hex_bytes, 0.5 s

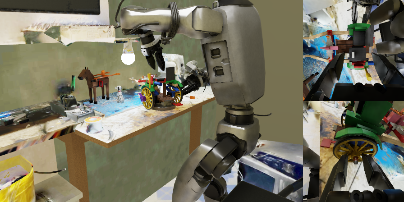R 109 253 966, -83 41 -38, -51 -27 82, 28. L 25 147 927, 34 92 17, 53 -4 -85, 56. Camera 302, 0 29 96, 100 0 0

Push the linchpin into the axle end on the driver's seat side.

7CD8077747FA7F97FFA7A8008008008008008004C3
